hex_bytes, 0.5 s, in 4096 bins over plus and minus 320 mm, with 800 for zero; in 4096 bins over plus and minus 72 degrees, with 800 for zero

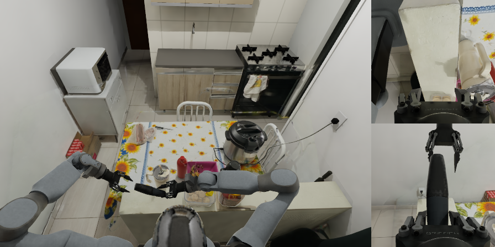R -126 999 433, -89 45 1, 1 1 100, 42. L -284 982 457, 65 76 -3, 4 1 100, 64. Camera 1313, 2 72 70, 100 -3 0

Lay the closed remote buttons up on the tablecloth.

ABD8A16EA9DCB407A7C175037C369D6A33FC7375EF
